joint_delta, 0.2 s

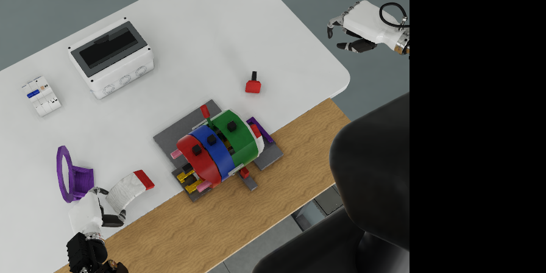R joints 80 -81 -29 99 -73 -31 4, 435 -354 274, 15 66 -74, 78 38 50, 21, tips -110 116 151, -124 163 166, -106 114 121, -122 112 104, -143 110 95. L joints -38 34 -2 -65 61 28 -2, 433 252 59, 19 -79 -59, 98 20 5, 55, tips 47 101 186, 50 189 196, 52 125 145, 71 130 131, 93 133 126. Camera 27 244 1173, 36 -22 -91, -52 -85 0

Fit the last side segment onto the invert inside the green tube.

R552515536497549634559505t500501500 L510581473395455459441456i500500500
